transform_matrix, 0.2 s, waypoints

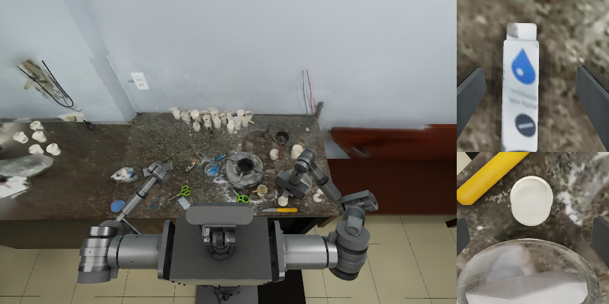R 339 -318 122, -1 0 -100, 60 80 0, 68. L 524 378 31, 42 11 -90, 28 -96 1, 50. Camera -126 -24 1315, 52 1 -86, 0 -100 -1
right matrix: -0.797 0.604 -0.009 0.339 0.604 0.797 0.004 -0.318 0.010 -0.002 -1.000 0.122; gripper: 0.068
left matrix: 0.864 0.285 0.415 0.524 0.261 -0.959 0.115 0.378 0.431 0.009 -0.902 0.031; gripper: 0.050

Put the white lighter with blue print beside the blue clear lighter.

right matrix: -0.796 0.605 -0.010 0.339 0.605 0.796 0.003 -0.319 0.010 -0.003 -1.000 0.122
left matrix: 0.867 0.284 0.409 0.523 0.258 -0.959 0.117 0.377 0.426 0.004 -0.905 0.022
